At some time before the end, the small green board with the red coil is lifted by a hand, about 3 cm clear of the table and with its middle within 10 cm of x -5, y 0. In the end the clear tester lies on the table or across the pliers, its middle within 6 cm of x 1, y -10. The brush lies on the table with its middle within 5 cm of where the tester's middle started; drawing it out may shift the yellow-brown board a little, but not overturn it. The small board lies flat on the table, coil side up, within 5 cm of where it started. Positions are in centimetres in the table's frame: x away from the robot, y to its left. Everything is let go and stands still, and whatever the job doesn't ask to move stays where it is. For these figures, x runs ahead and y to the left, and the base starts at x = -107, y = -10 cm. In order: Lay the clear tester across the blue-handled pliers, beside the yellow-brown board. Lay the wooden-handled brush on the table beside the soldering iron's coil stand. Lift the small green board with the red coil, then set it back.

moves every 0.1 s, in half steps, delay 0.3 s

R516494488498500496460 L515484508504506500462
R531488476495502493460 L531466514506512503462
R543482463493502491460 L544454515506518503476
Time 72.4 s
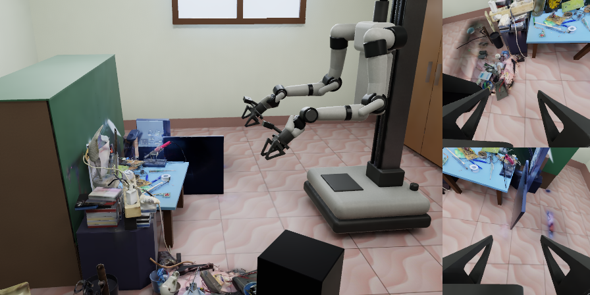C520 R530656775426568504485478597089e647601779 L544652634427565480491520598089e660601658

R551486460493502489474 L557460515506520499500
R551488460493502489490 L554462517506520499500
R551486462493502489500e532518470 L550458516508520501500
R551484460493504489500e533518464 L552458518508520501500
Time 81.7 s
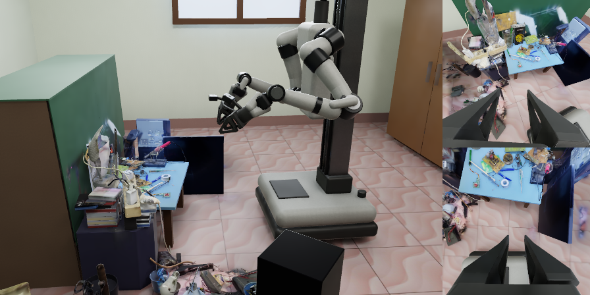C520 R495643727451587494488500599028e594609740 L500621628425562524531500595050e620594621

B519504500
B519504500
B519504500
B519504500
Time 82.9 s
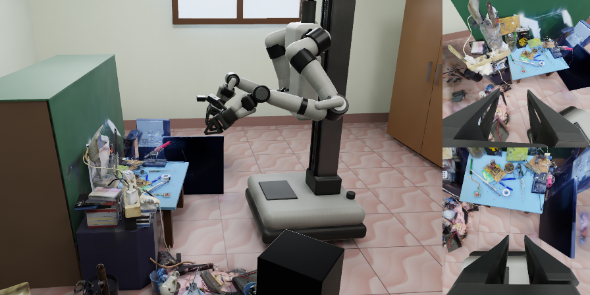C520 R481643723451587494488500599028e579609736 L485621624425562524531500595050e606594617

B519504500
B519504500
B519504500
B519504500
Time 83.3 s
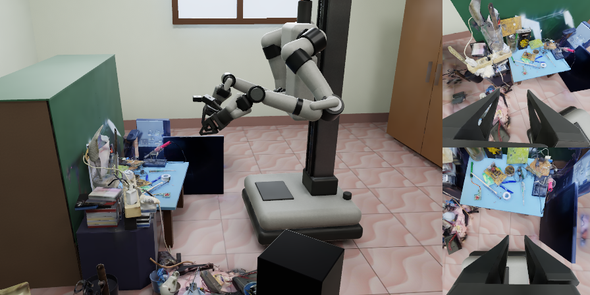C520 R476643721451587494488500599028e575609735 L481621623425562524531500595050e601594616

B519504500
B519504500
B519504500
B519503500
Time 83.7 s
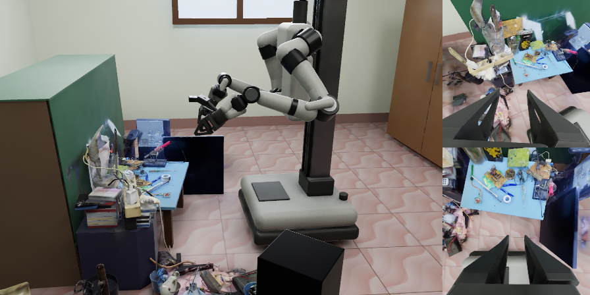C520 R472643720451587494488500599028e570609734 L476621622425562524531500595050e597594614

B519503500
B518503500
B518504500
B518504500
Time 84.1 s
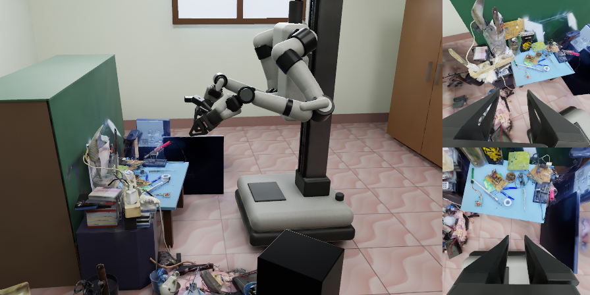C520 R467643719451587494488500599028e565609732 L471621620425562524531500595050e592594613

B519504500
B519504500
B519504500
B519504500
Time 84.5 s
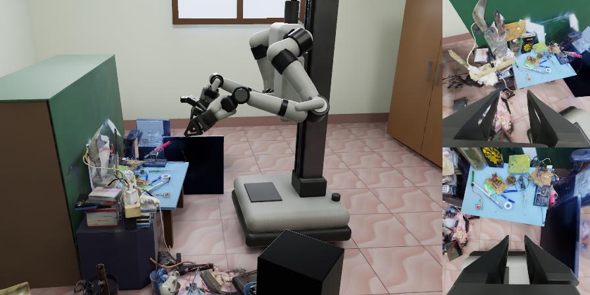C520 R462643718451587494488500599028e560609731 L467621619425562524531500595050e587594612

B519504500
B519504500
B519504500
B519504500
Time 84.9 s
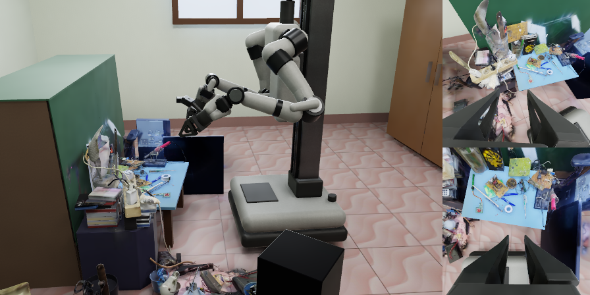C520 R457643716451587494488500599028e555609730 L462621618425562524531500595050e582594610

B519504500
B519504500
B519503500
B518503500
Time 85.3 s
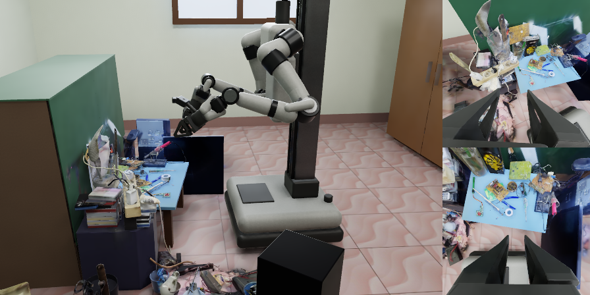C520 R452643715451587494488500599028e551609728 L457621616425562524531500595050e577594609

B518503500
B518504500
B519504500
B519504500
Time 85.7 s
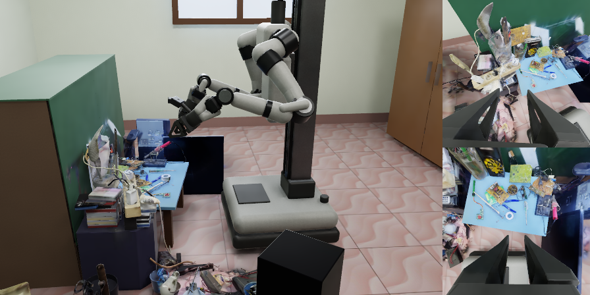C520 R448643714451587494488500599028e546609727 L452621615425562524531500595050e573594608

B519504500
B519504500
B519504500
B519504500
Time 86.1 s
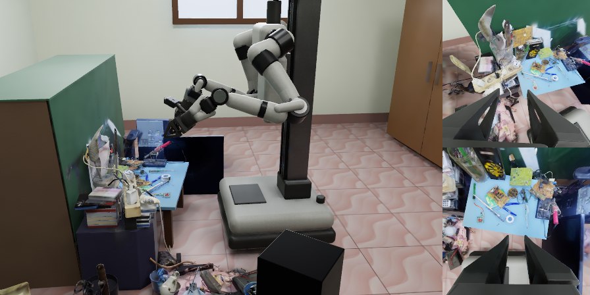C520 R443643712451587494488500599028e541609726 L447621614425562524531500595050e568594606

B519504500
B519504500
B519504500
B519504500
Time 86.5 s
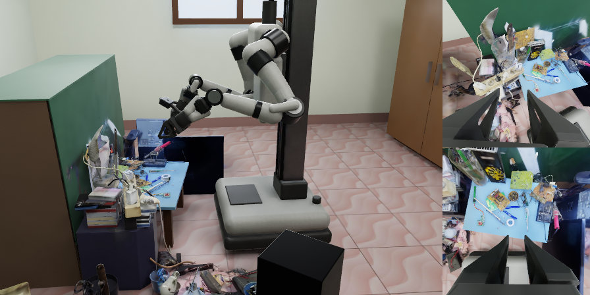C520 R438643711451587494488500599028e536609724 L442621612425562524531500595050e563594605

B518504500
B518503500
B518503500
B519503500
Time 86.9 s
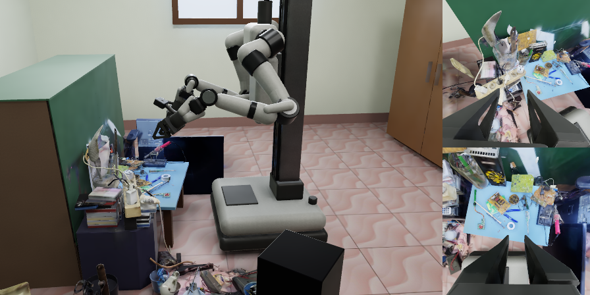C520 R433643710451587494488500599028e532609723 L438621611425562524531500595050e558594604

B519504500
B519504500
B514503500
B509502500
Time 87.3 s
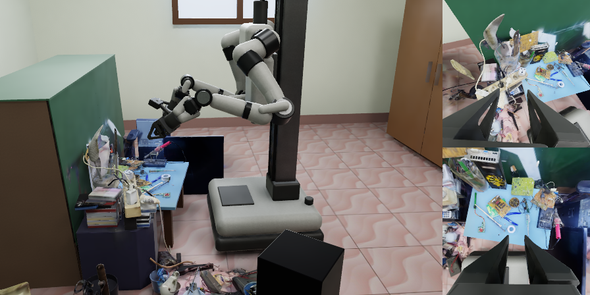C520 R429643708451587494488500599028e527609722 L433621610425562524531500595050e554594603

hold
hold
hold
hold
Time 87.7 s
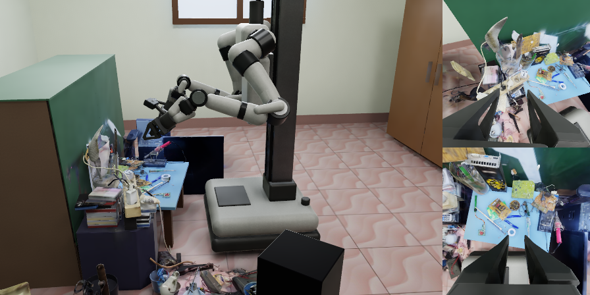C520 R425643707451587494488500599028e523609721 L429621609425562524531500595050e550595602

R500514500e500514502 L500514500e500514500
R500528500e500528502 L500528500e500528500
R500540500e500538500 L500538500e500540500
R500544500e500542500 L500542500e500542500
R500544500e500544500 L500544500e500544500
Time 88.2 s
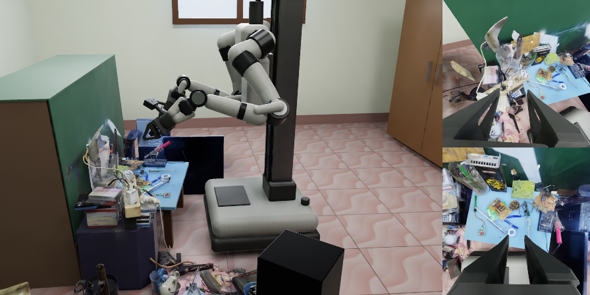C520 R425644707451587494488500599028e523610721 L429622609425562524531500595050e550596602

R500544498e500544500 L500544500e500544500
R500546498e500544502 L500544500e500544500
R500544500e500542502 L500544500e500544500
R500544500e500542500 L502544500e500544500
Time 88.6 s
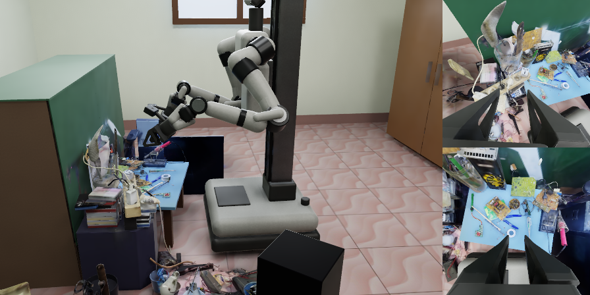C520 R425651707451587494488500599028e523617721 L429629609425562524531500595050e550602602

R500544500e500544500 L500544500e500544500
R500546500e500544500 L500544502e500544500
R500546498e500544500 L500544500e500544500
R500544498e500542500 L500544500e500544500
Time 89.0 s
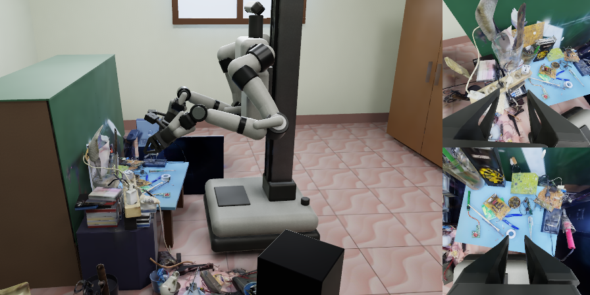C520 R425658707451587494488500599028e523624721 L429636609425562524531500595050e550609602

R500544498e500542502 L500544500e500544500
R500532500e500530502 L500532500e500532500
R500520500e500520500 L500520500e500520500
R500512500e500512500 L500508500e500512500
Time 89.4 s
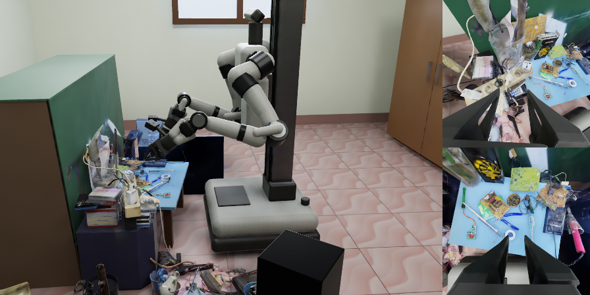C520 R425665707451587494488500599028e523630721 L429643609425562524531500595050e550616602

R498508498e498510500 L500506502e500510500
R498508498e498512500 L500508502e500510498
R500512498e498514500 L502510502e500512498
R500512498e500512500 L502510502e500512500
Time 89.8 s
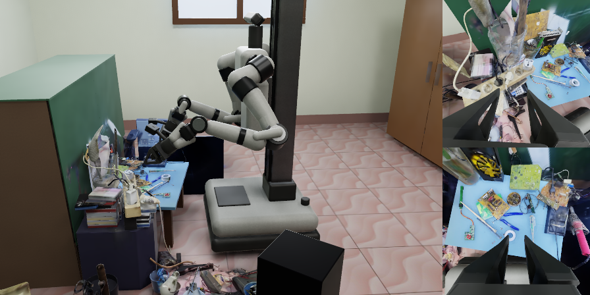C520 R425667707451587494488500599028e523633721 L429646608425562524531501595050e550619602

R500510498e500510500 L500508502e500510500
R500508500e498510502 L500508502e500510500
R500508498e498512502 L500508500e500510500
R500510498e498512500 L502510502e500512498
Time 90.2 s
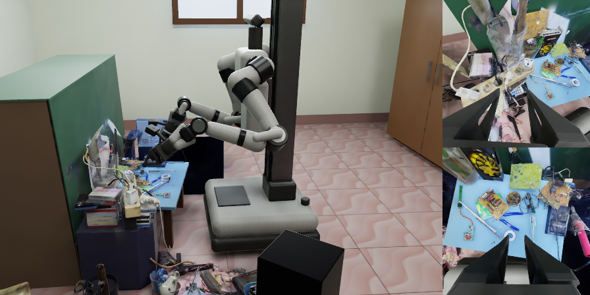C520 R425669707451587494488500599028e523635721 L429647609425562524531500595050e550620602

R500512500e498512500 L502510502e500512500
R500510500e500510500 L502508504e500510500
R500508498e498510500 L502508502e500510500
R500506498e498510500 L500506502e500508498
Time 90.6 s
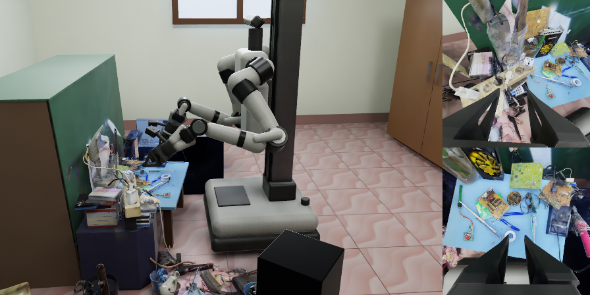C520 R425670707451587494488500599028e523636721 L429648608425562524531501595050e550621602

R500506498e498508500 L500504502e498508498
R500508500e498506500 L500504502e500506500
R500504500e500502500 Le500504500
Re500502500 Le500502500
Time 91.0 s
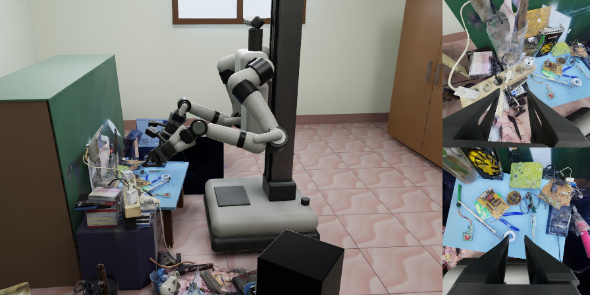C520 R425671707451587494488500599028e523636721 L429649608425562524531501595050e550622602

hold
hold
hold
hold
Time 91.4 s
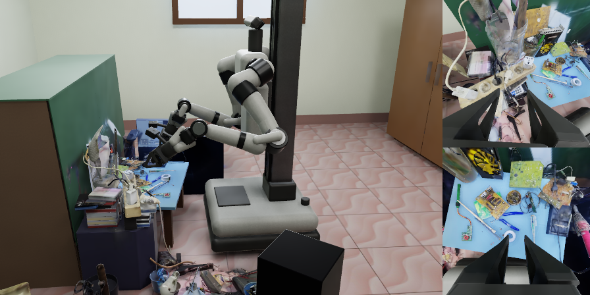C520 R425671707451587494488500599028e523637721 L429650609425561524531500595050e550622602

R504518519500498498500
R510534535
R512544554502498498500
R516552552500496496500
R516552552500496496500
R509550543503496494500
R505548529501496492500
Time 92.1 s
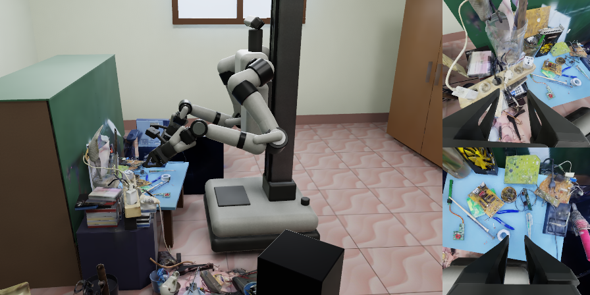C520 R426676714451587493486500599028e525637726 L429649609425561524531500595050e550622602

R501538522501498492500
R495524522
R494518513500498500500
R495520507500498496500
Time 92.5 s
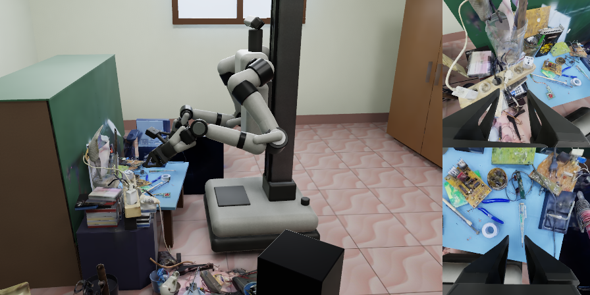C520 R429687722457590493484500599028e527637732 L429650609425562524531500595050e550622602

R494518503501498494500
R488512499500500496500
R490512497500500496500
R494514499501500494500
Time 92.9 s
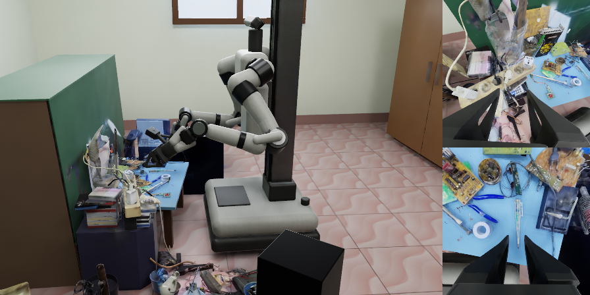C520 R428691725459591493484500599028e525636734 L429650609425562524531500595050e550622602

R492514497501500494500
R493510495
R497504496
Re495500507
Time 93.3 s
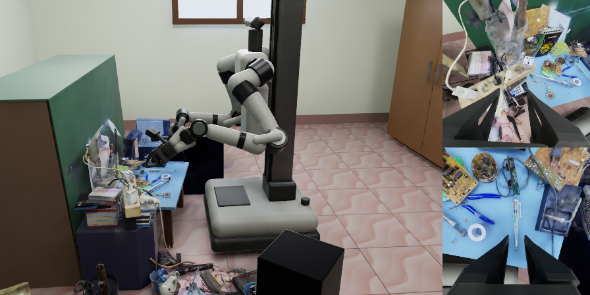C520 R427694726463593495484499599028e522636734 L429650609425562524531500595050e550622602

Re495500507
hold
hold
hold
